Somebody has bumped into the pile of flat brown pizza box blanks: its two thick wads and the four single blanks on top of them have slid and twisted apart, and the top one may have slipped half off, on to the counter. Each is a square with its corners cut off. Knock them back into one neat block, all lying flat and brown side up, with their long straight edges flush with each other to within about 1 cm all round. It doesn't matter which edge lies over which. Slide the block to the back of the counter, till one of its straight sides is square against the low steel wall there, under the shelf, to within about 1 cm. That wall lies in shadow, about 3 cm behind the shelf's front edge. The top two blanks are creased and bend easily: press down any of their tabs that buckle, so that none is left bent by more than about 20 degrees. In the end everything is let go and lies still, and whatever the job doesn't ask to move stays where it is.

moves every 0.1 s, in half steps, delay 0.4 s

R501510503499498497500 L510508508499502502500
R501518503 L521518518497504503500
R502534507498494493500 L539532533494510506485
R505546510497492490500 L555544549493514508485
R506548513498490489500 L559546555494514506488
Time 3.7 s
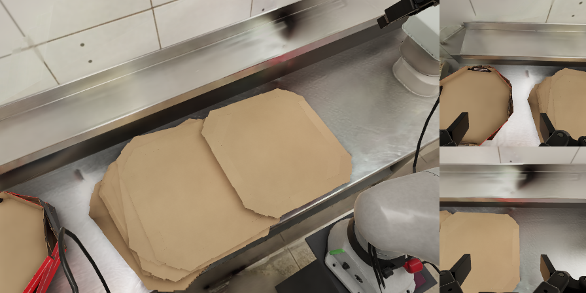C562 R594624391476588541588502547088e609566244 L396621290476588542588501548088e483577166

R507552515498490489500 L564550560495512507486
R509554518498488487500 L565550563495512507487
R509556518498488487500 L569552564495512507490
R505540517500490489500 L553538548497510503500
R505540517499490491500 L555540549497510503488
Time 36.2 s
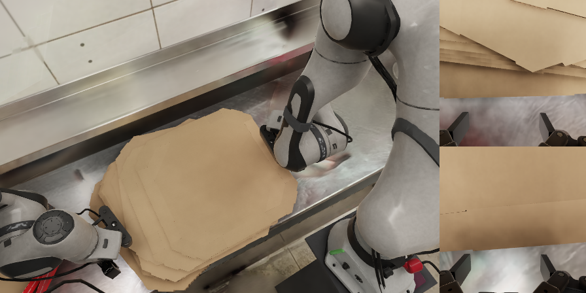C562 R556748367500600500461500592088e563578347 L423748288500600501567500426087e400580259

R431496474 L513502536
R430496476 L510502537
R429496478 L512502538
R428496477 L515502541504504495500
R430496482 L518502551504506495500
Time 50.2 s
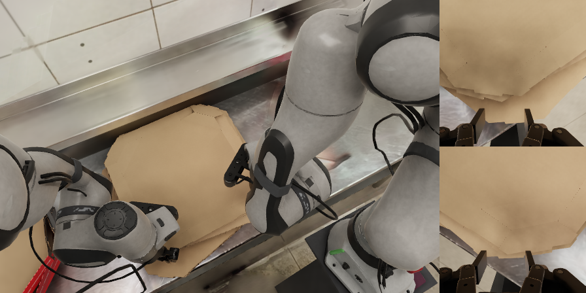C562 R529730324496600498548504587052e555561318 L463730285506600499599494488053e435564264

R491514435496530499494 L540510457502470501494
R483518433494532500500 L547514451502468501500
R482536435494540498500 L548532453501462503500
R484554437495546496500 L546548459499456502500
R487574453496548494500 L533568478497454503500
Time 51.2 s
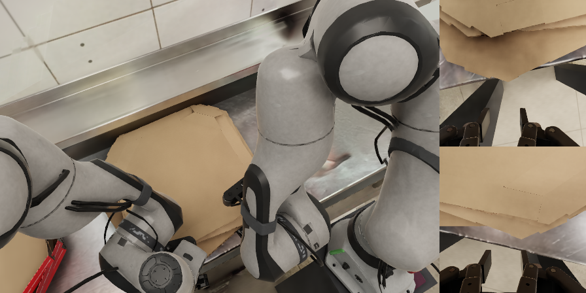C562 R526734305495600500578504562042e543571322 L479735265501600501596499529042e433569270

R490526511501510498500e479518493 L477526555503492499500
R490520516501506498500e486506485 L470518557
R491516514 L467512558
R490512511 L468508557
R490508511 L465506558
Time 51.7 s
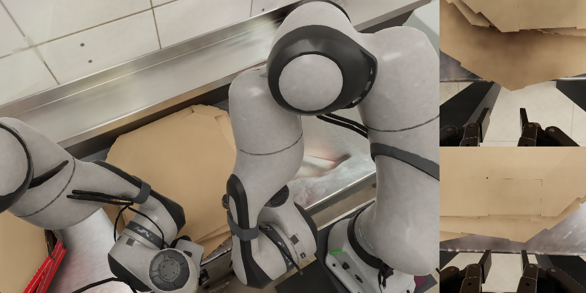C562 R525744305498600501588501547042e533583326 L478744268499600499589501546042e426580278

R488506511 L459506564
R490506511 L450506576506502502500
R489504513496500499500 L443504586507500505500
R488504517e501484479 L433504589508500507500
R488504521e503482480 L425504593510500508500
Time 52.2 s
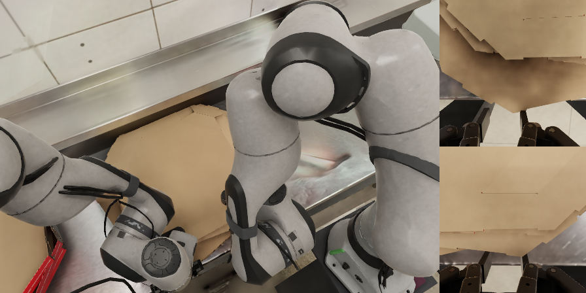C562 R525745308498600503589500545042e532584326 L476744272501600499589500546042e424580278

R491502526 L420504584512500508500
R492498529 L417504575512500508500
R491496531 L416502564510500508500
R491494533 L416502553510502508500
R493496533 L412502552510502508500
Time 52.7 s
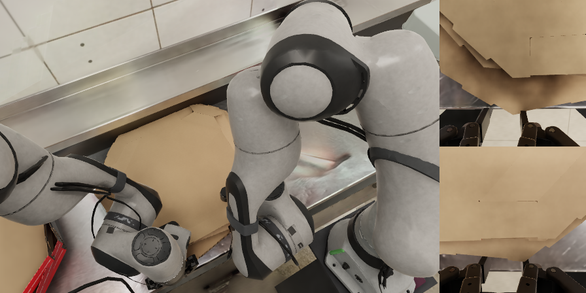C562 R524746310498600502589501545042e532583325 L472745275503600497589499546042e422580277

R493496533 L408502551510502508500
R493496533498498499500 L406502550512502508500
R493498533 L405502549511502510500
R492498535 L406500552513502511500
R491498539500498500500 L407500555513504511500
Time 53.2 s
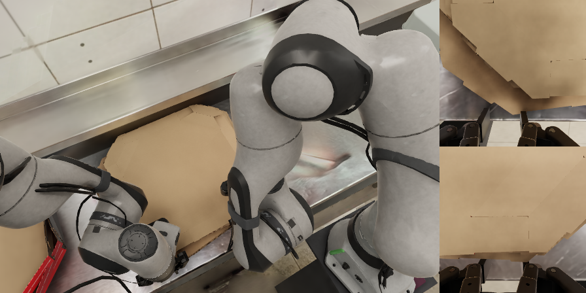C562 R524746315498600503590500545042e533582325 L465745277503600497588499547042e418579274

R489498543 L408500557513504511500
R489498545502498501500 L412500558513504511500
R488498547 L418500558513504511500
R487496550 L422500560513504511500
R486496552504500501500 L427498559513502511500
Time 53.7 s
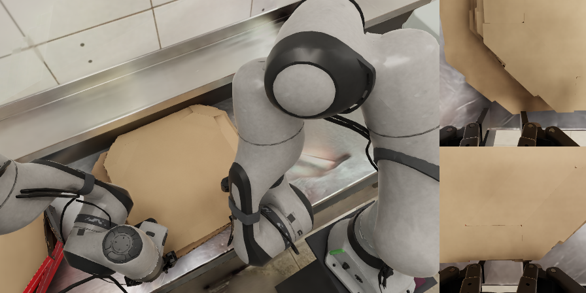C562 R525746316498600503589500545042e534581325 L459745277503600498588498547042e415579272

R485496556 L426498561513502511500
R484496558505500504500 L428498560514504509500
R485496561505500504500 L430498560514504509500
R485496562507500505500e513490506 L431498559512504508500
R485496562508500503500e511490504 L435498558512502508500
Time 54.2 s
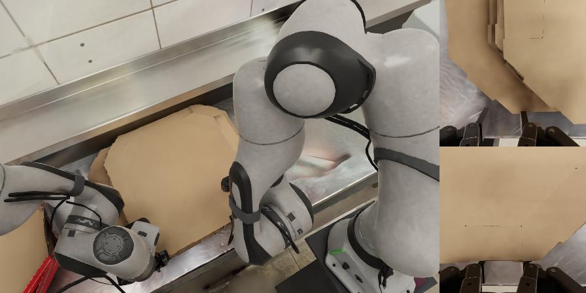C562 R525746316499600503589500545042e534581326 L454745278501600500588499547042e413578270

R483494562508502503500 L440498557511502510500
R481494561508502503500 L442498556511504510500
R481494561508502503500 L445498555511504510500
R481494561508502503500 L447498556511504510500
R481494561508502503500 L447498554511504510500
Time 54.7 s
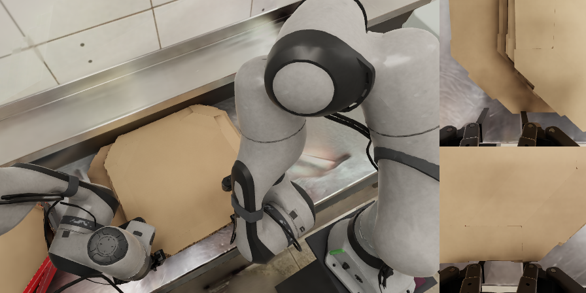C562 R526746317498600502589501546042e535581326 L451745279501600501588499547042e412578269

R481494561508502503500 L447498554512504508500
R479494560508502503500 L447498554510504508500
R479494560508502503500 L449498554510504508500
R479494560508502503500 L450498553509502510500
R479494560508502503500 L450498553510502508500
R479494560508502503500 L450498553510502508500
R483494549506502502500 L460498543508502507500
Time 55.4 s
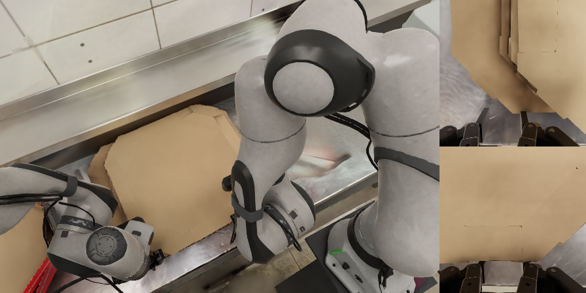C562 R526746317499600502589500546042e535581326 L450745279501600501588499547042e412578268

R486494540504502501500 L470498532504502506500
R494494517500502500500 L487496512501502504500
R502492494499502497500 L503496491497502501500
R508482482497498497500 L512486479497506501500
R516472467497496497500 L518476466497510501500
R518442466497484497500 L512448470499520504500
R521416471497474497500 L500420481501530504500
R519402500499462497500 L477406505502542505500
R518396527499452496500 L455400525504550506500
R520414558499446496500 L432418544506554506500
R524434578499444497500 L420436555506556506500
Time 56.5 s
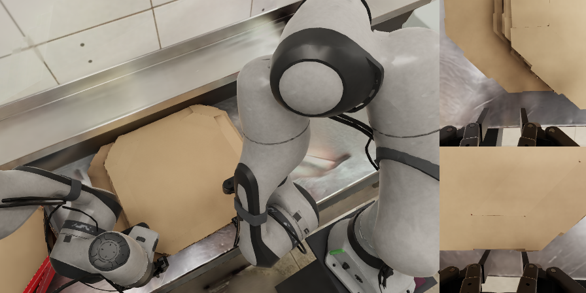C562 R527742313498600501586501551042e538575322 L455742273503600498591498542042e416574266

R519456560499458497500 L437458542507542505500
R522472565497458497500 L438470540503542503500
R523480569495456496500 L436476537501546503500
R518486553495462496500 L447482530501538503500
R514486564495462496500 L436482537502544501500
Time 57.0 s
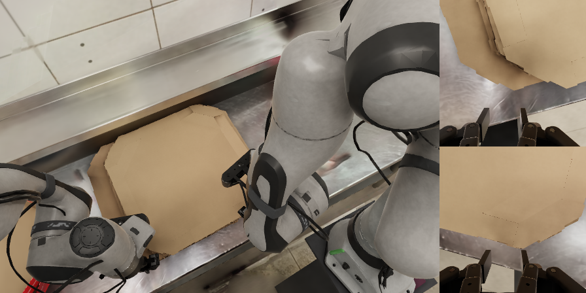C562 R528729323498600502568500573042e551561311 L447729279501600499599499514042e428562258

R507488572494456498500 L429482541502548501500
R502490560494464498500 L439486534500540500500
R501494570494464498509 L432492538500542500509
R500500578494462498509 L427498540499544502509
R501502577494464498506 L431502535499540504506
